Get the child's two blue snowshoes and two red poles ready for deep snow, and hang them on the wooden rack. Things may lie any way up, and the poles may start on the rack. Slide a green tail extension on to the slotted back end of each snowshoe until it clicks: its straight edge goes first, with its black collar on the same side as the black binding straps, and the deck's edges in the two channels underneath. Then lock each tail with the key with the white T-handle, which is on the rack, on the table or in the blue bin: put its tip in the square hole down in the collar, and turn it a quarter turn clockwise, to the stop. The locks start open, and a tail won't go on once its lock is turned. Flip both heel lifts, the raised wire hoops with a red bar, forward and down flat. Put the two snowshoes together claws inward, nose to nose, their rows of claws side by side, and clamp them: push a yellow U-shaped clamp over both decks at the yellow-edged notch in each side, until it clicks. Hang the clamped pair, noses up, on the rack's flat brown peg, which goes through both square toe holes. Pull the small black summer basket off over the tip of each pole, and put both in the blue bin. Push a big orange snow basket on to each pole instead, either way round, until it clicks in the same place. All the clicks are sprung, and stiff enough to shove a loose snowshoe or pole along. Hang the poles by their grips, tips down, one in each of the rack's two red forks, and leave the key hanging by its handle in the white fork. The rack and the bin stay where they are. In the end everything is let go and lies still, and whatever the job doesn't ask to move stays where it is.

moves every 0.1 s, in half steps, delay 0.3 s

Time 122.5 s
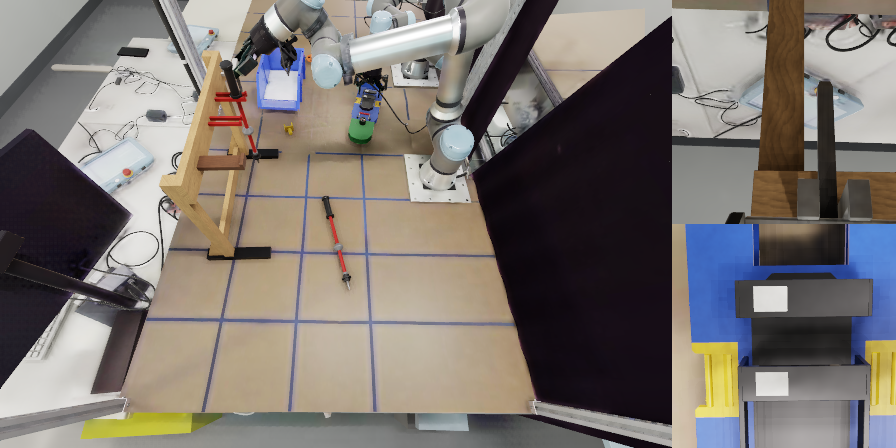C562 R541703526499600500598500478087 L422625449422563497504500400078

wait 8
L510492502
L520484502
L529478503
L536472502
L538472501
L531476502
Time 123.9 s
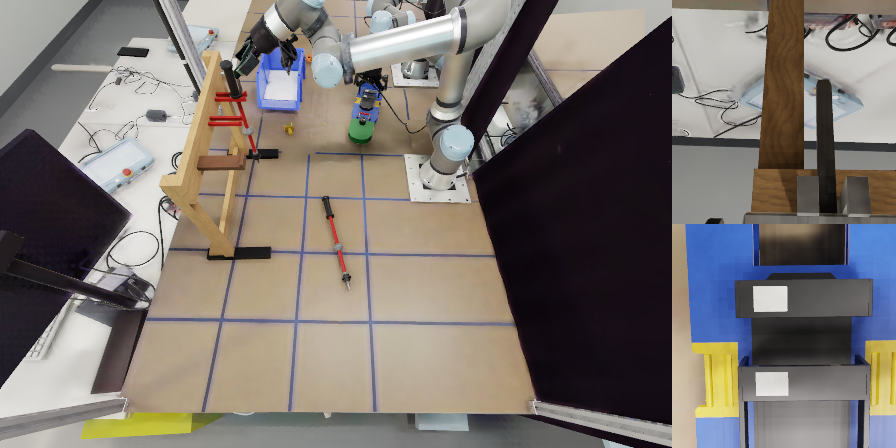C562 R541703526499600500598500478087 L422624449422563497504500400088

L533476501
L533476501
L536474502
L538472501
L540472502
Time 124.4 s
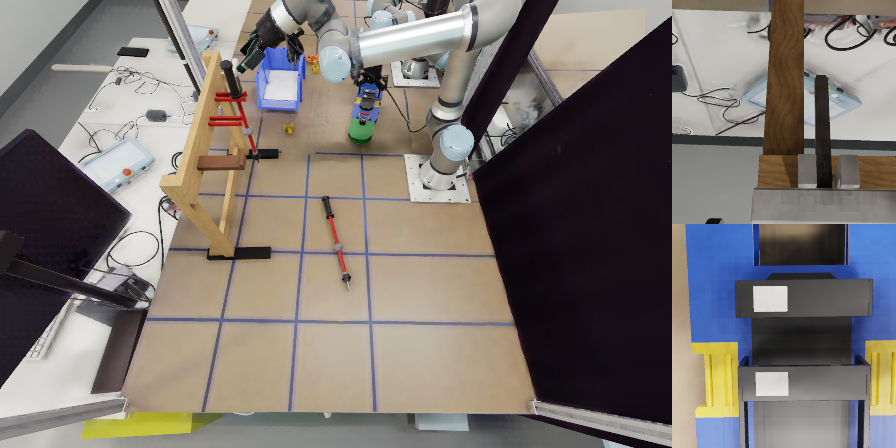C562 R541703526499600500598500478087 L427620449422563497504500400088

L533478501
L524484501
L515492500
L509496501
L504498500
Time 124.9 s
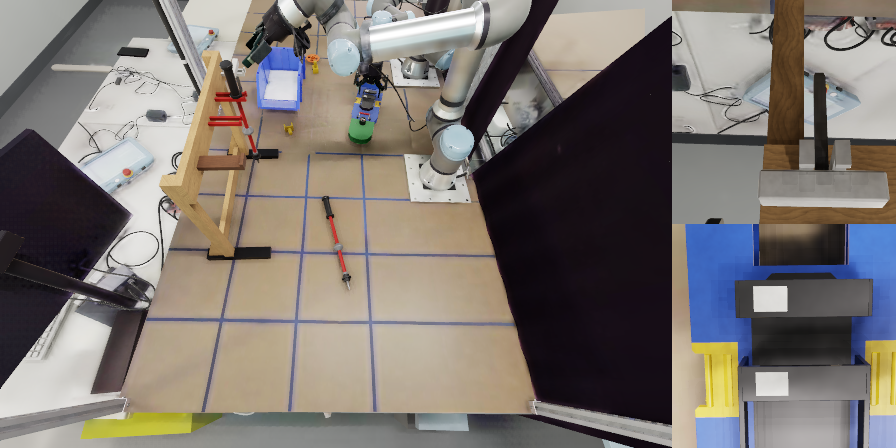C562 R541703526499600500598500478087 L432616449422563497504500400088

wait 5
L498508501499502498500
L498528505496508495500
L495560513491518489500
L492600523486530482500
L493640534483544475500
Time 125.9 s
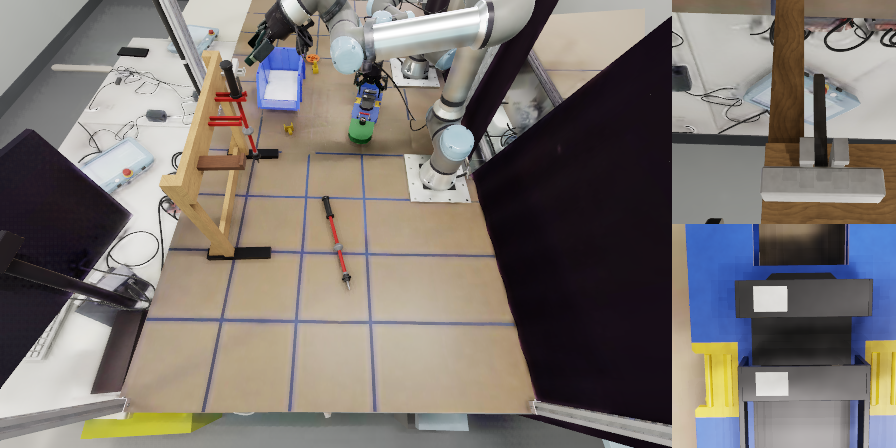C562 R541703526499600500598500478087 L434616450422563497504500400088

L498674542479556472500
L504702550480568467500
L516722556480578467500
L527734562481584467500
L539738566487590469500
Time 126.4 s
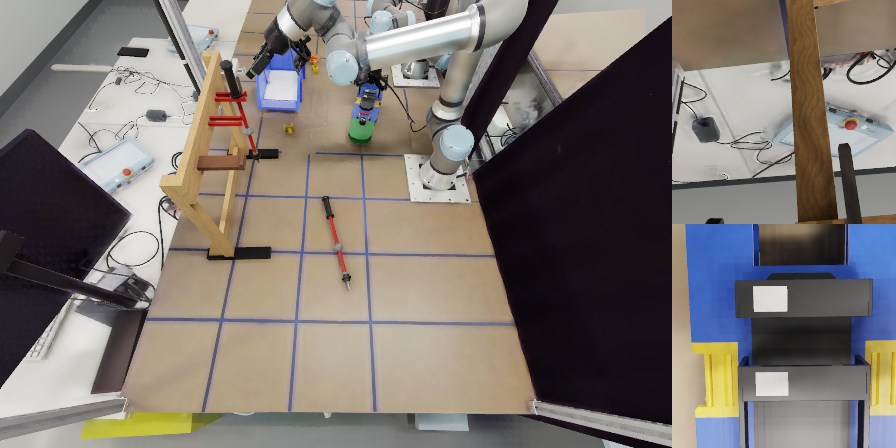C562 R541703526499600500598500478087 L433631453429570505486493401088

L553736569491592473500
L563726571497592477500
L571712570503590481500
L577694567507584486500
L577672563511578491500
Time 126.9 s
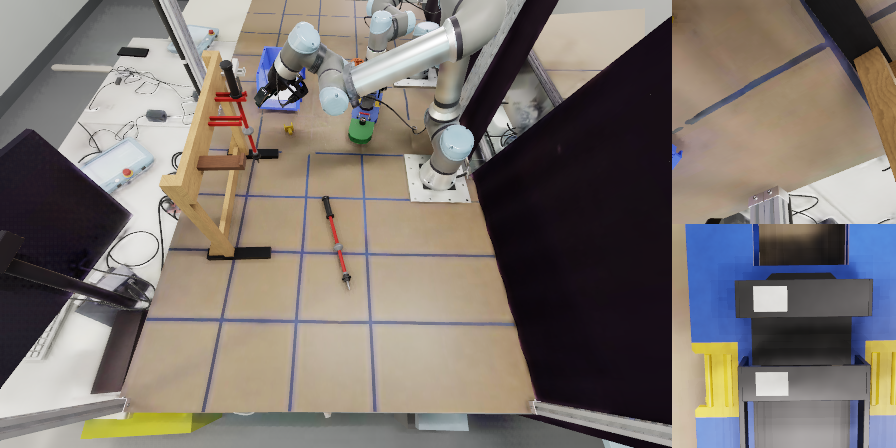C562 R541703526499600500598500478087 L438666463448582525444490418088

L574648555513568494500
L566622548514558498500
L556594539514546498500
L540568528511534500500
L526542519508522499500
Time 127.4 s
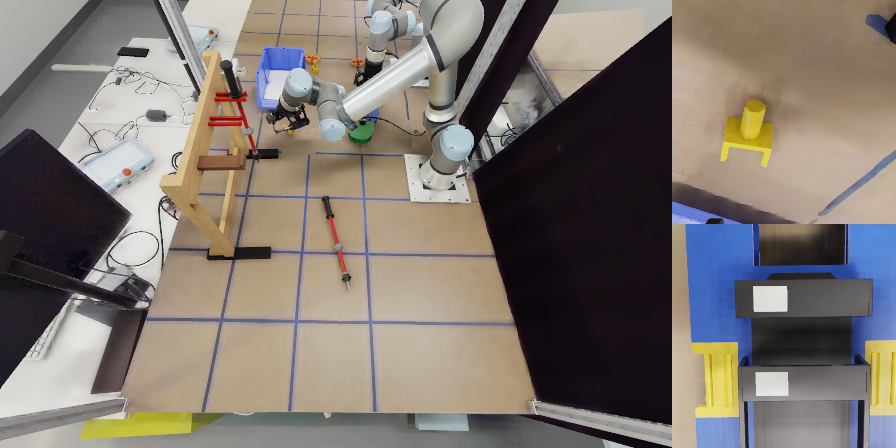C562 R541703526499600500598500478087 L449694473470584546414497449088

L515526511504512500500
L507514506502506499500
L503508503
L501506502
hold
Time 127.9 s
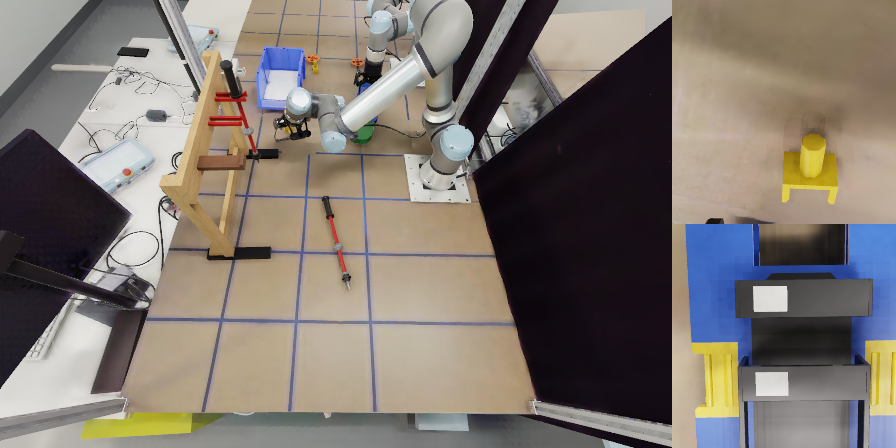C562 R541703526499600500598500478087 L454703477479581554407500464088

hold
hold
hold
hold
hold
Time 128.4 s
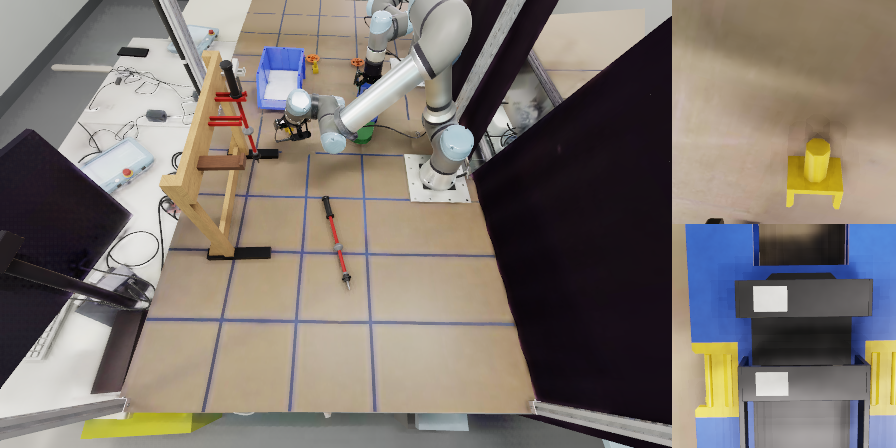C562 R541703526499600500598500478087 L455704477479581555406500465088

hold
L498508505501500502465
L494518511501502502465
L493528518501502502465
L492534523502504499490
L491538525502504499472
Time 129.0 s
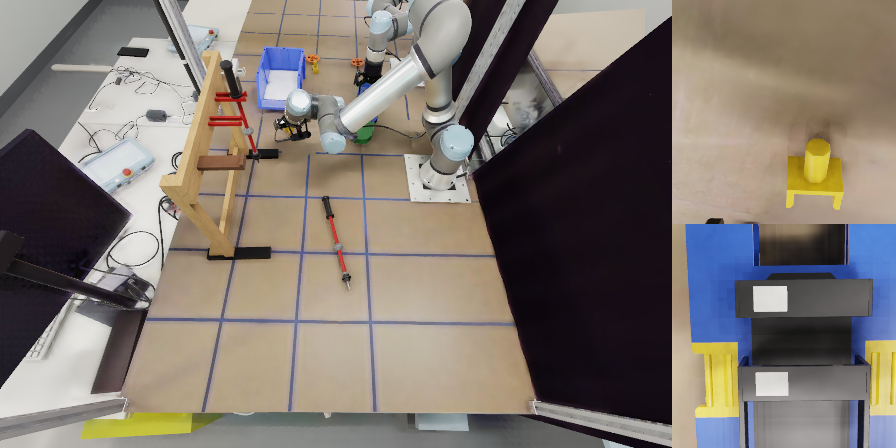C562 R541703526499600500598500478087 L455705477479581555406500465088

L491538525502504499487
L491540525
L491538525
L491538525500504500500
L491538525
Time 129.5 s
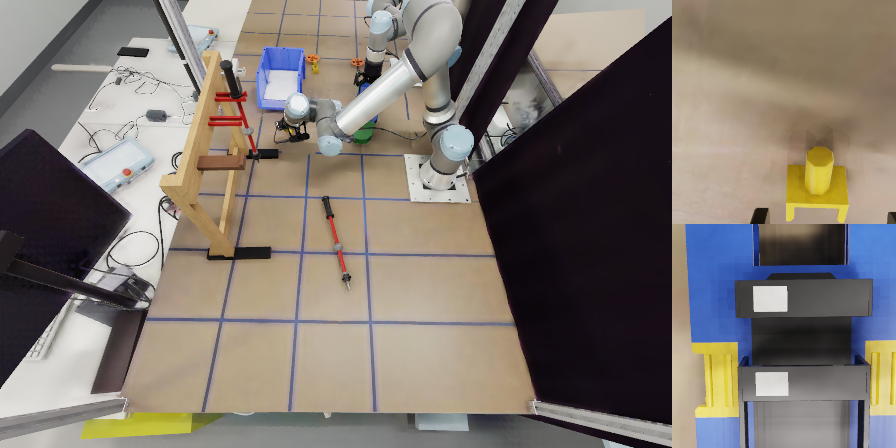C562 R541703526499600500598500478087 L453709480480581556406500467053

L491540525
L491540525
L491542525
L491542525500502500500
L490542526
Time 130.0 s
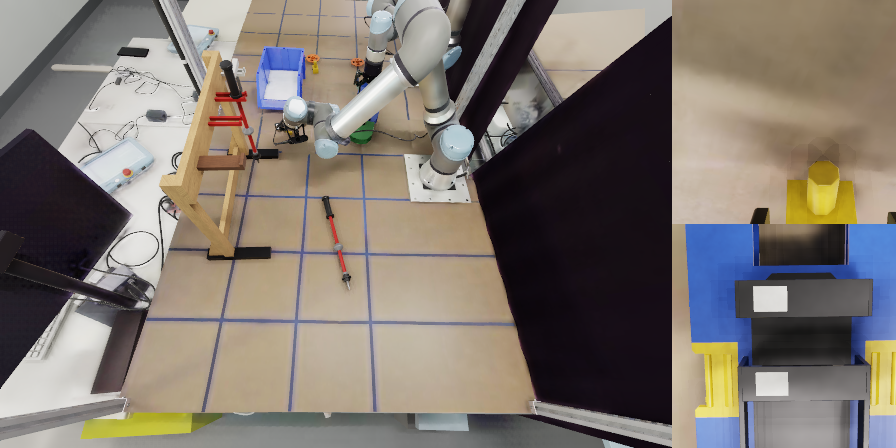C562 R541703526499600500598500478087 L452715484481581556405500468053

L491536524
L493532520
L494528518
L497520512
L497514508
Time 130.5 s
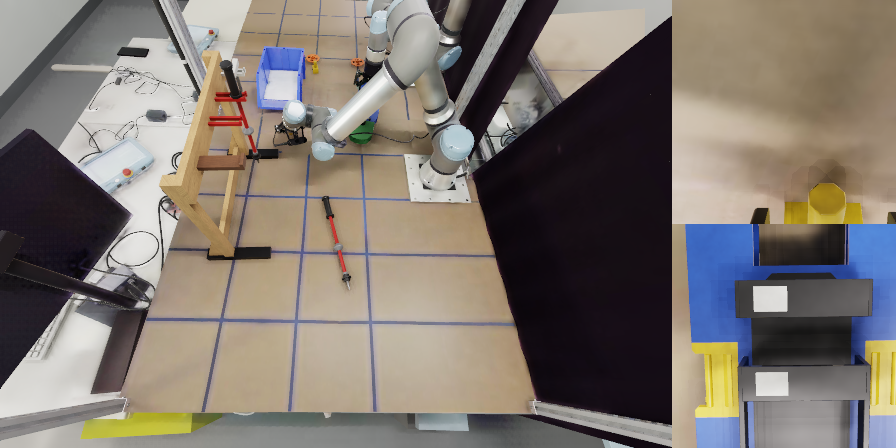C562 R541703526499600500598500478087 L451721488482580556405500469053

L500508504500500500460
L499504503500500500460
L500502500500500500460
hold
L500500500500500500460
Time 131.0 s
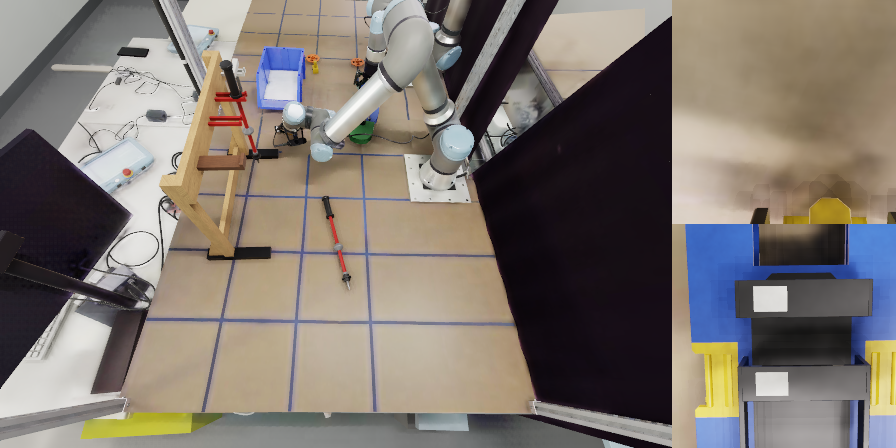C562 R541703526499600500598500478087 L450724490482580557405500470053

L500500500500500500470
L500500500500500500484
L500500500500500500484
L500500500500500500484
hold
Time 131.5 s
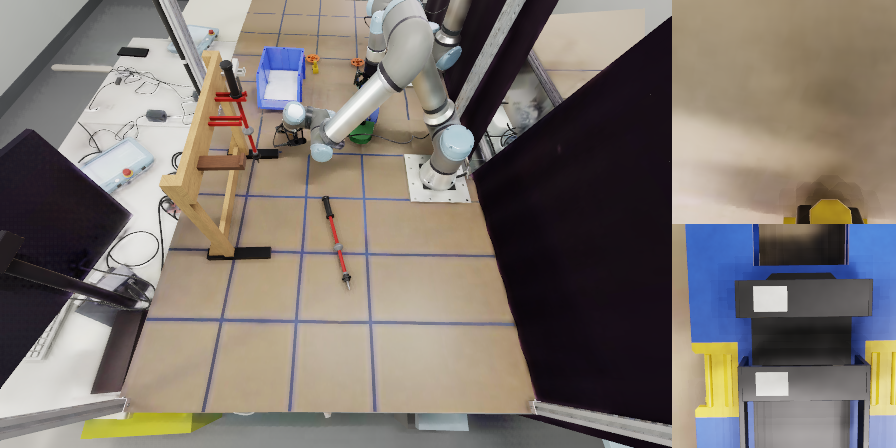C562 R541703526499600500598500478087 L450724490482580557405500470016

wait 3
L499488498495498498490
L499476498489496494490
L501466497483496492490
L499460498482496493490
L501458497473492488490
L501458497465490485490
L501458497457486481490
L500456496452486479490
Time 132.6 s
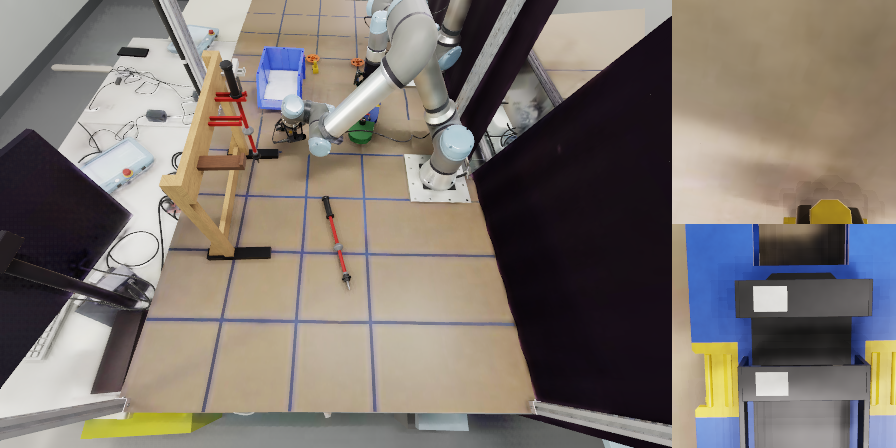C562 R541703526499600500598500478087 L450721490483584551405501468016

L502456495449484478490
L502454495449484476490
L502452495449484476490
L502452495447484477490
L502454495447484477490
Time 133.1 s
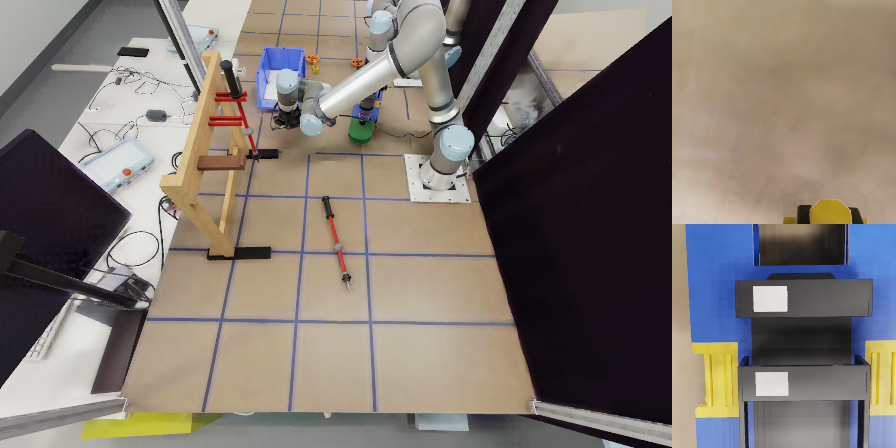C562 R541703526499600500598500478087 L450716490490595531408503461016

L502456495447484477490
L503456497447484477490
L503454497446484475490
L503466497460488482490
L503476497473492488490
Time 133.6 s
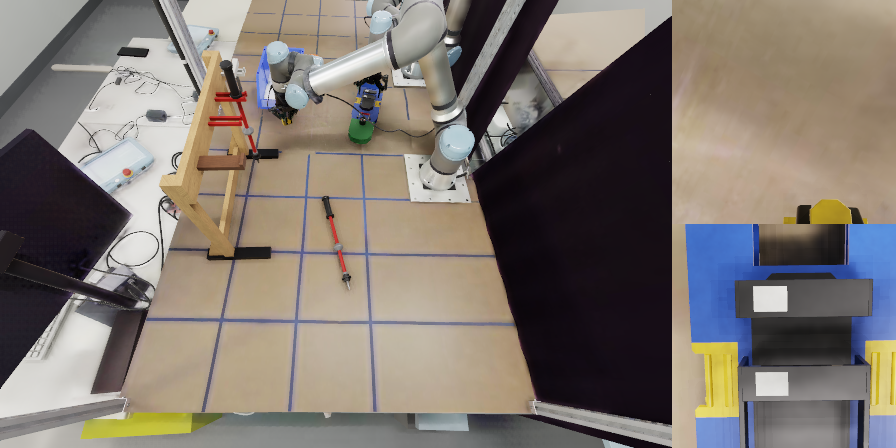C562 R541703526499600500598500478087 L450709489501600504412502453016

L502486499484496494490
L502492499492498497490
L502496499
hold
hold
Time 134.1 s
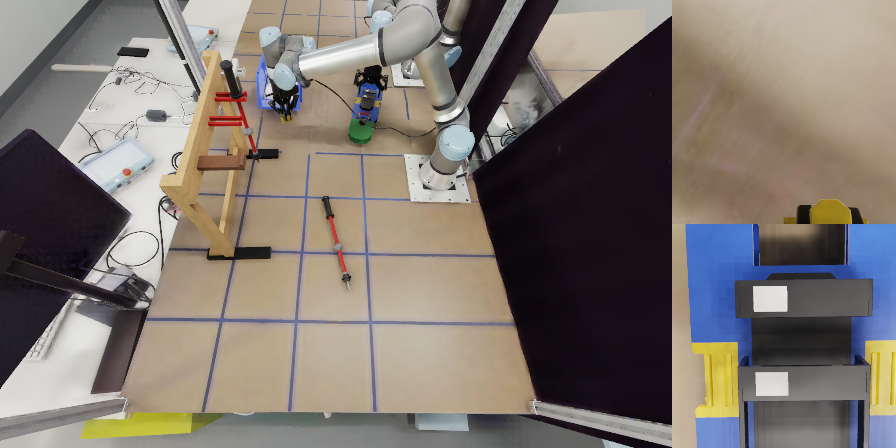C562 R541703526499600500598500478087 L450704489509598485415500448016

hold
hold
hold
R493498505
R478496516501498497500
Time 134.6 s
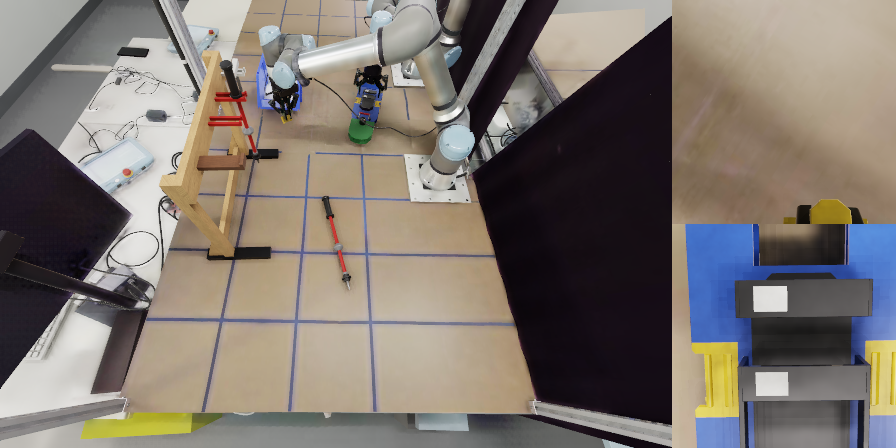C562 R541703526499600500598500478087 L451704488510598483415500447016

R454494535
R425490558499494494500
R397486585499492492500
R375482615497490493500
R360478645494488492500
R350474673494488492500
R349472700492486491500
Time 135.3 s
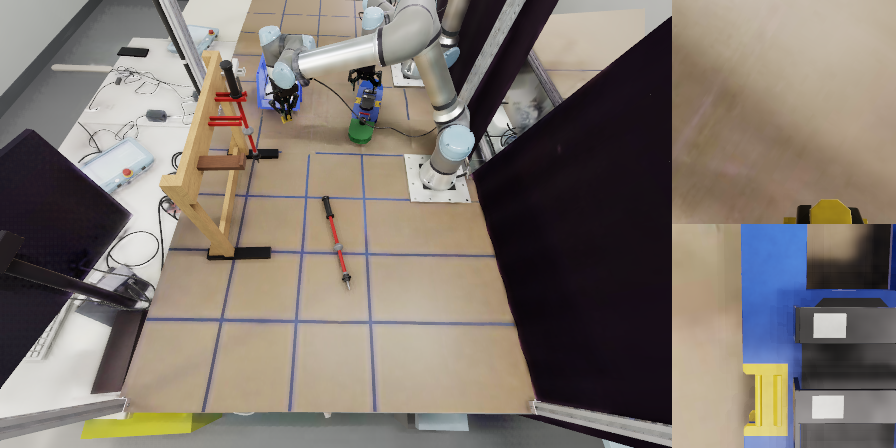C562 R533702532502600500598498480087 L451704489510598484415500447016

R354470724490486491500
R393476677491490495500
R403476690489490496500
R417474701488488497500
R423472722488488498500
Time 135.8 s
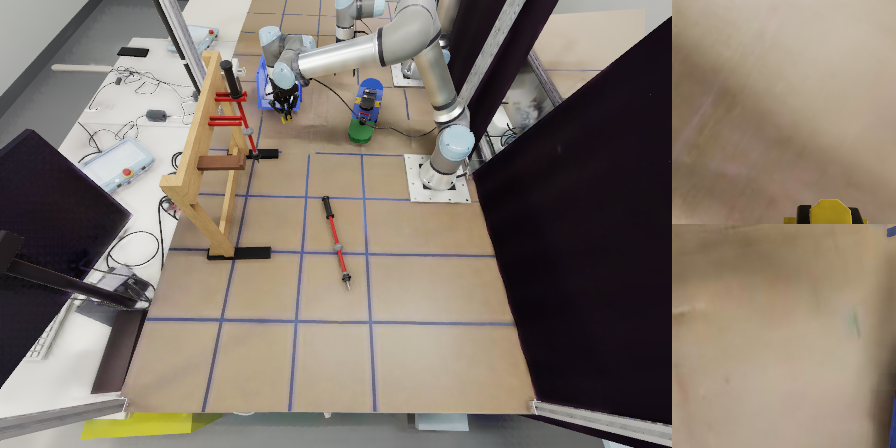C562 R511698558506600497599493487087 L451704489510598484415500447016

R433470735487488499500
R449470735487488501500
R464472720487488501500
R477474695488490503500
R488480660490492502500
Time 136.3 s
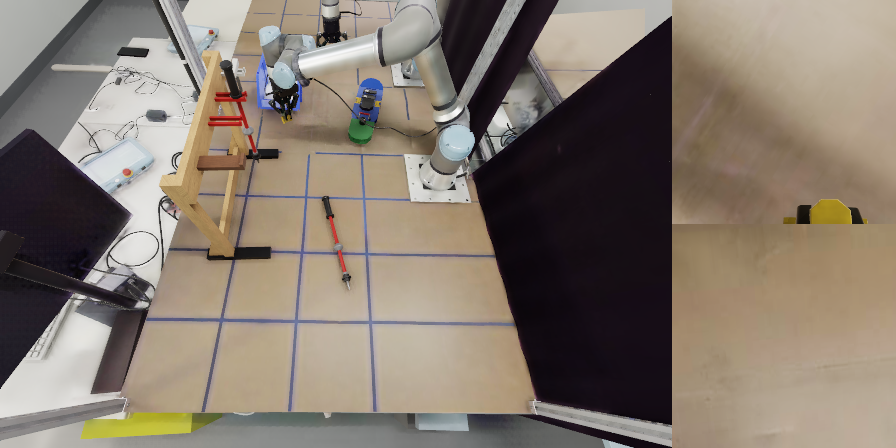C562 R498694589508599491599491493087 L451704489510598484415500447016

R494484618493494503500
R498490577
R499494544
R501498522
R500498511
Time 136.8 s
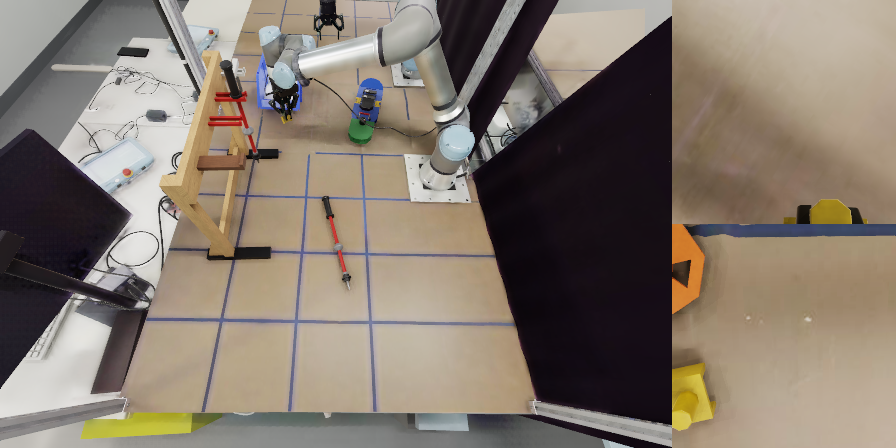C562 R494691617507599486600492498087 L451704489510598484415500447016

R500500504
hold
hold
R500500496
R500500496
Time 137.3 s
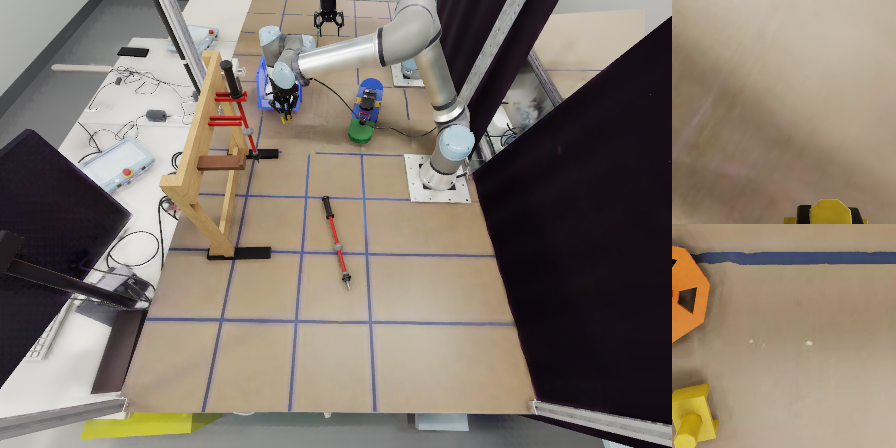C562 R494690621507599485600493499087 L451704488510598484415500447016

R500500496
hold
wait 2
R492508497492498497500
R468528492473490492500
R437554486443480490500
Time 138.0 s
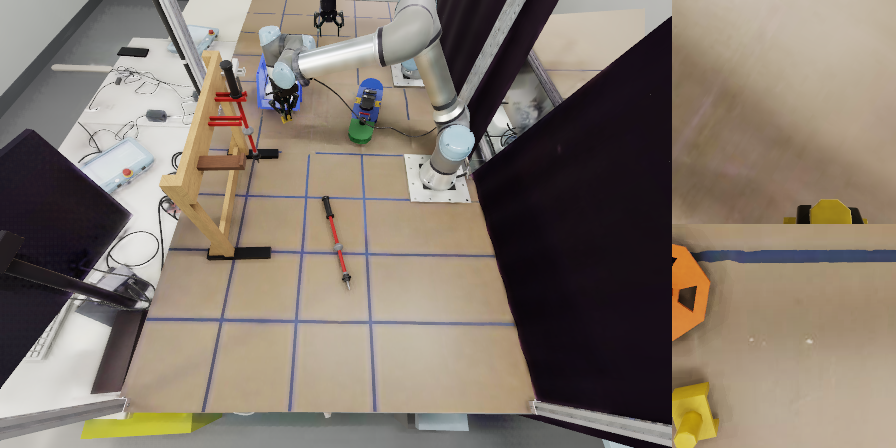C562 R494690621507599485600493499087 L451704488510598484415500447016

R405576486418476492500
R381588490399476498500
R374588500398484505500
R390572508414492507500
R421550510440498508500
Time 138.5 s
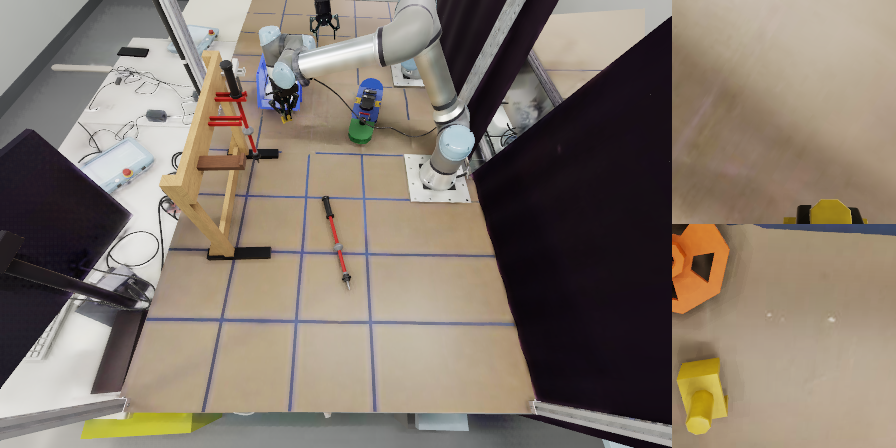C562 R488696619513593467599489508087 L451704488510598484415500447016

R452530510464500507500
R475516508482500503500
R487508506490500502500
R493504505
R497502503
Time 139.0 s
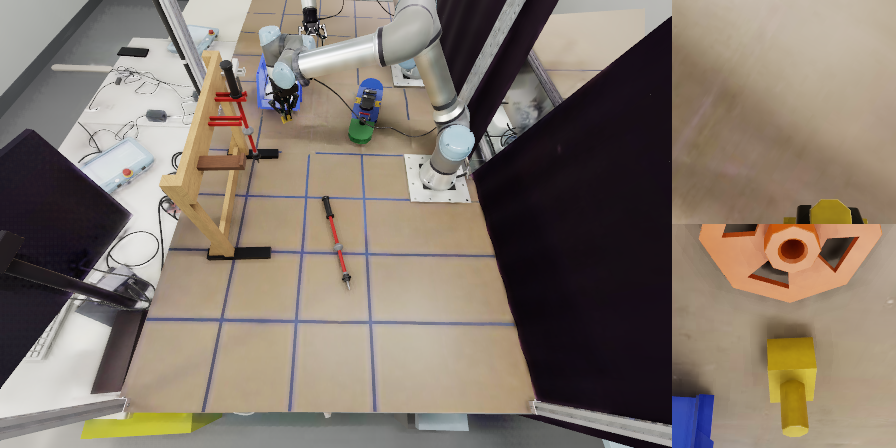C562 R473705619514574434599496516087 L451704488510598484415500447016

R500502504
hold
hold
hold
hold
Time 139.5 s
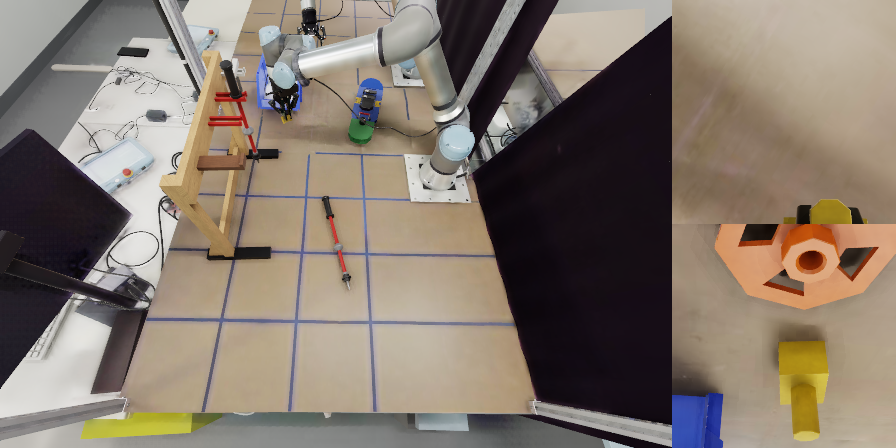C562 R472706619513571431599498516087 L451704488510598484415500447016

L527512482494494492490
L598538439479478472490
L699562380456460449490
L685556388458462453490
L756550351439454439490
L699532384452466453490
L746514362436464443490
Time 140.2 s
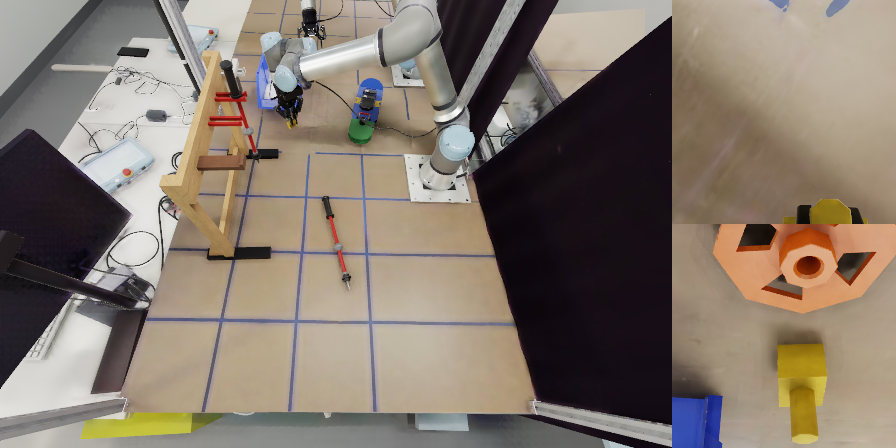C562 R472706620513571431599498516087 L461708482521595478419504441016

L686504396451474458490
L706488386445474452490
L676480403452480460490
L632480428463486470490
L586484452476492480490
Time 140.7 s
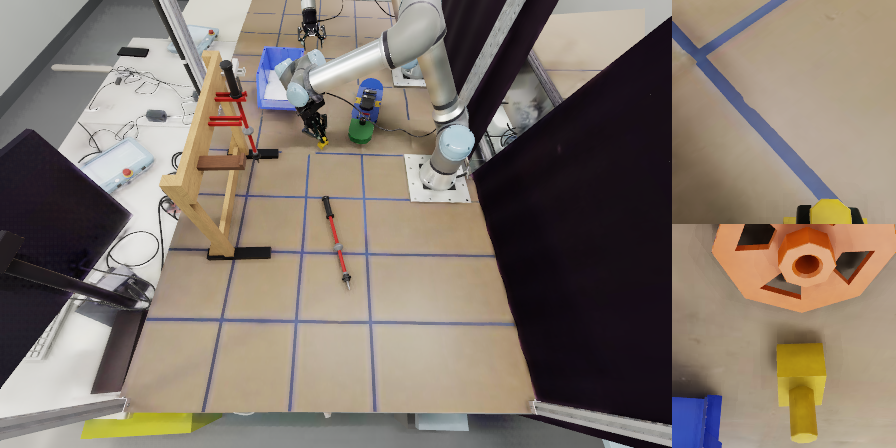C562 R472706620513572431599498516087 L494713463551576460434505425016

L547490473486496488490
L522494486493498494490
L510498493
L505498496
hold
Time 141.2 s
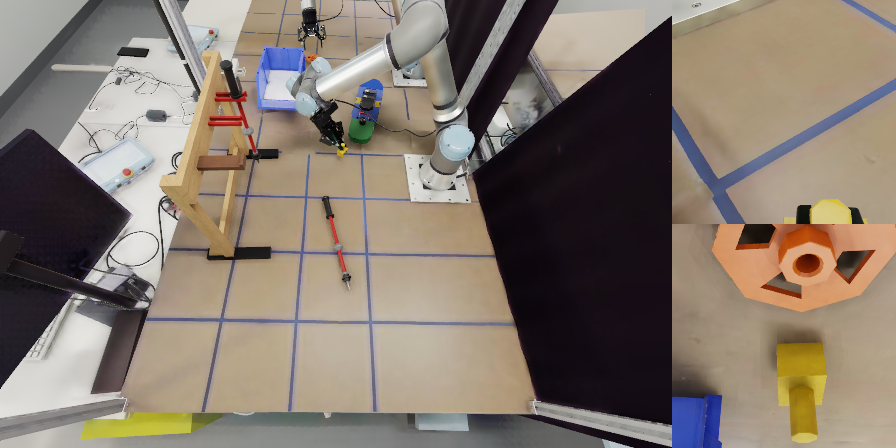C562 R472706619513572431599498516087 L512711453564560452440501420016

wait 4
L499512503
L499524503
L499536503
L501542502
L501538502
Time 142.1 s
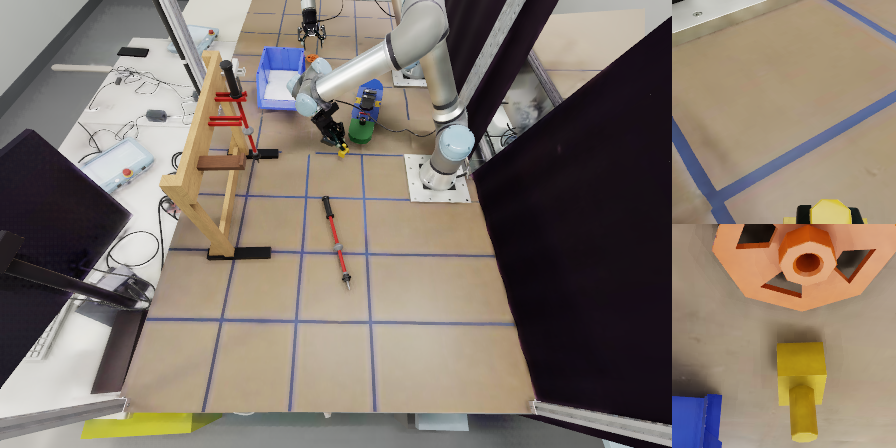C562 R472706619513571431599498516087 L513711453565559452440500420016

L501532502
L501524502
L501516502
L503510501500502500518
L503506501500502500518
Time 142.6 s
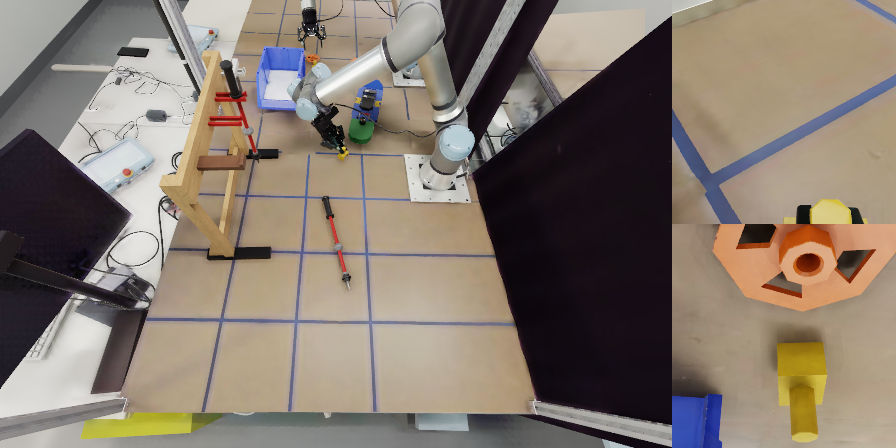C562 R472706619513572431599498516087 L513716453565559452440500420016

L503504501500502500518
L501502502500500500518
L497490503500500500540
L493478505500500500540
L491466508500500500540
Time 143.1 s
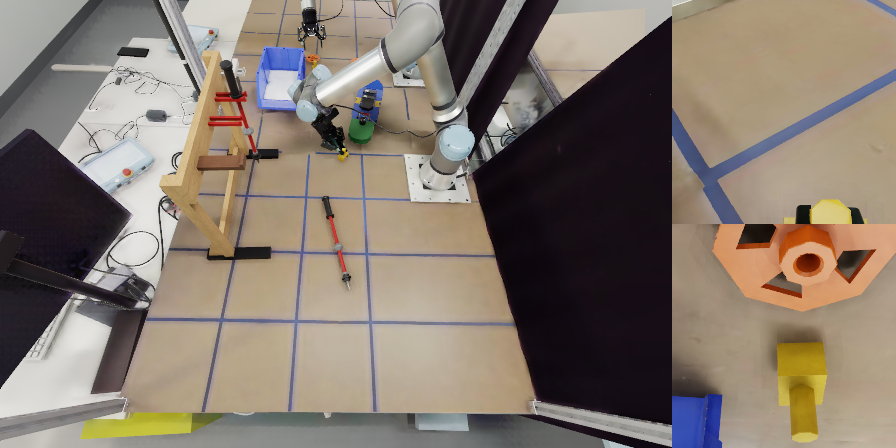C562 R472706619513571431599498516087 L513717453564559451440500420024

L487458510500500500540
L487452510501500502533
L488458507501500502519
L488458507501498502518
L488456507500498500514
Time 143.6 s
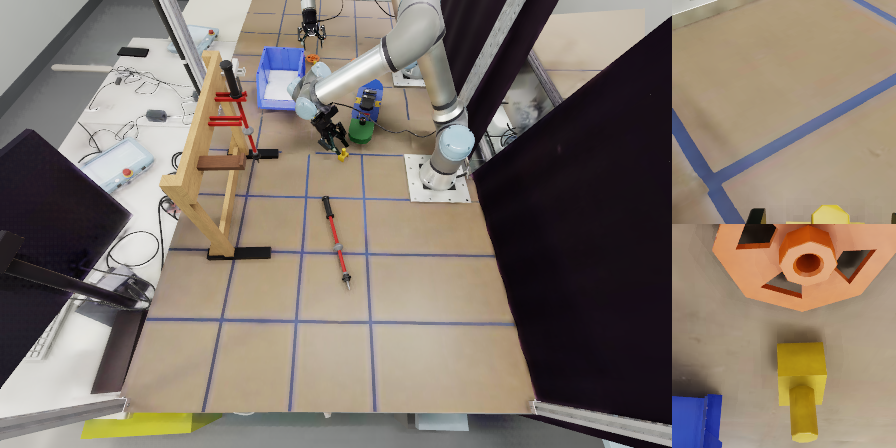C562 R472706619513571431599498516087 L512714453565559451439500420063

L487454510500498500514
L487452510500500500514
L485450511500500500508
L489458509
L490468507
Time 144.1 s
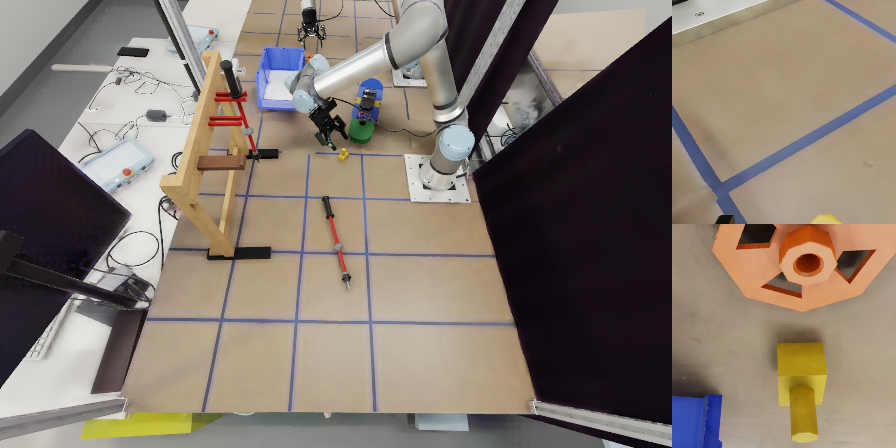C562 R472706619513571431599498516087 L511708455565559451440500420084

L493478505
L496486502
L496492502
L498494501
L498496501
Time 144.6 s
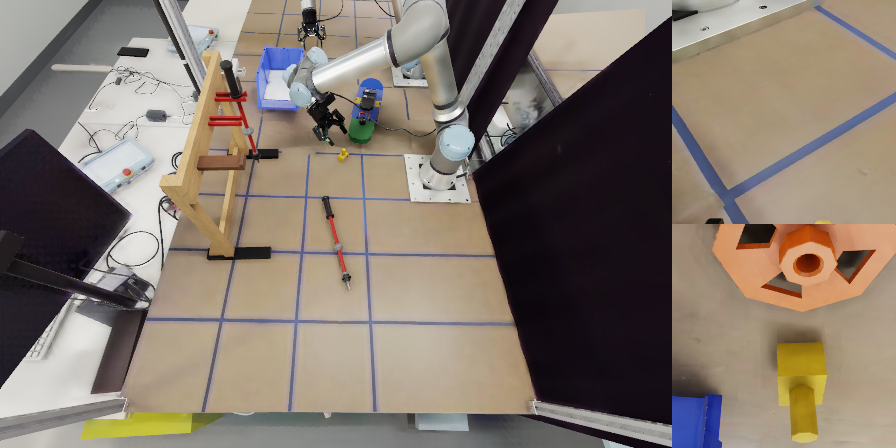C562 R472706619513571431599498516087 L509703456565558451439501421088

hold
hold
hold
hold
hold
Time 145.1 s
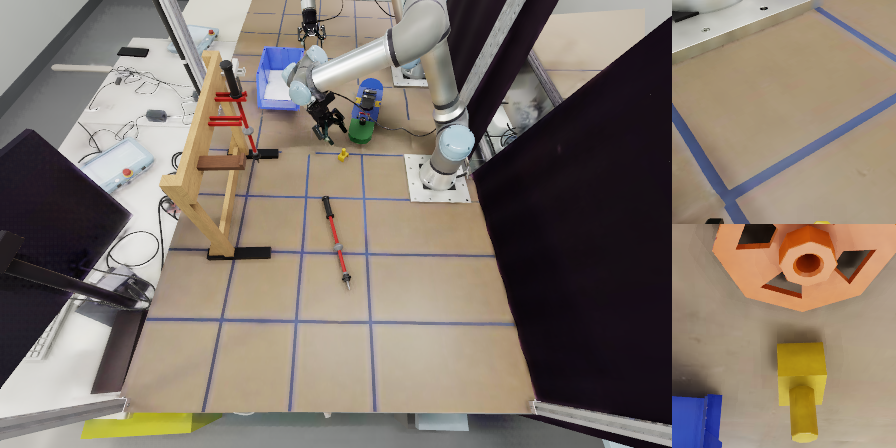C562 R472706619513572431599498516087 L509702456565559451440500420088

hold
L502502499504500498500
L503502497509500496500
L507504495514502492500
L508506492520502487500
L509508492528504484500
L511510491533504481500
L512510488541506478500
L514510487547508478500
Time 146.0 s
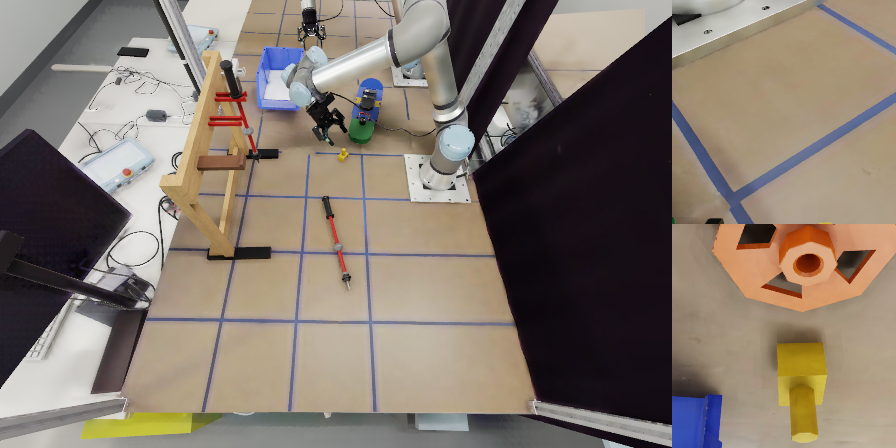C562 R472706619513572431599498516087 L509703455566559454439506421088

L516512487551508478500
L516512487558508477500
L514512487562510478500
L514512487567510480500
L512512488573512482500
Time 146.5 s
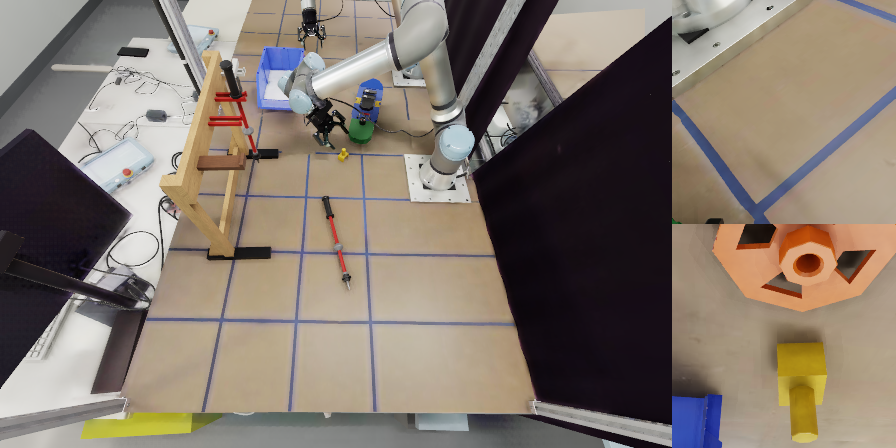C562 R472706619513572431599498516087 L511704454571561465439530427088

L512512488578512484500
L511512489581514487500
L509510490583514491500
L505510491585514496500
L502508490587514500500
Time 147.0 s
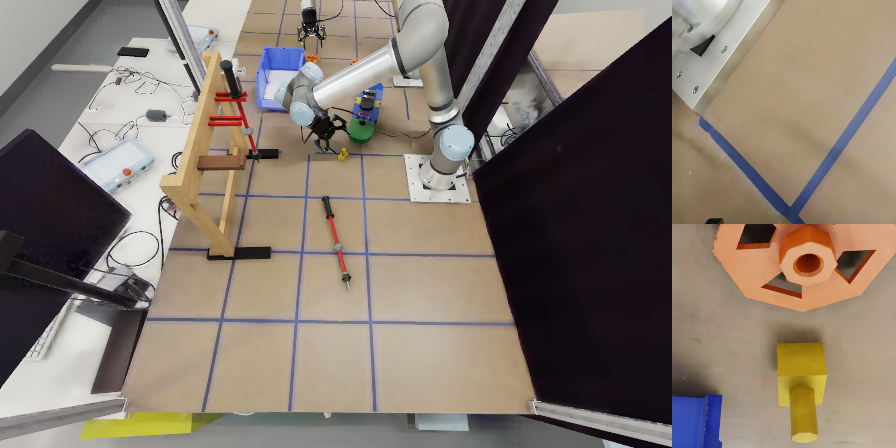C562 R472706619513572431599498516087 L513706452577562483440559446088

L499508492589514503500
L496506491589514510500
L494506492589514514500
L492504491587514519500
L489504489586514522500
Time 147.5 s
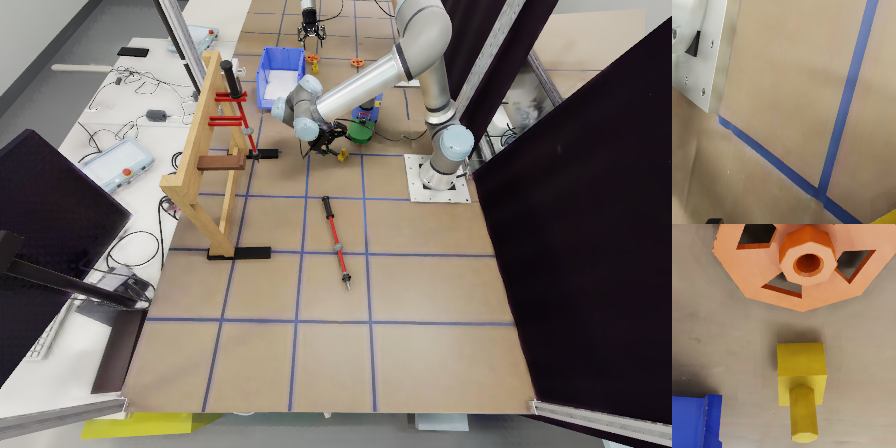C562 R472706619513572431599498516087 L514708450578562506439577482088

L487502490584514527500
L485500489581514531500
L482500488576514535500
L479498487572512536500
L479498487567512539500
